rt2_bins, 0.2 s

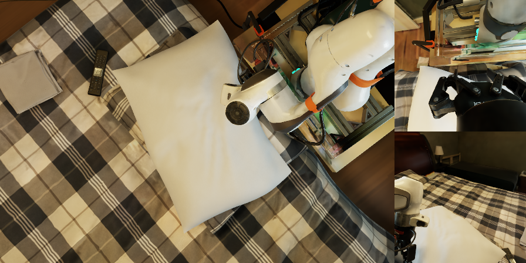R 150 -99 224, -49 -13 -86, 0 99 -14, 87. Camera 484 -16 1593, -5 -6 -100, -82 58 1

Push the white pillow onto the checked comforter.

0 125 128 122 127 129 127 0
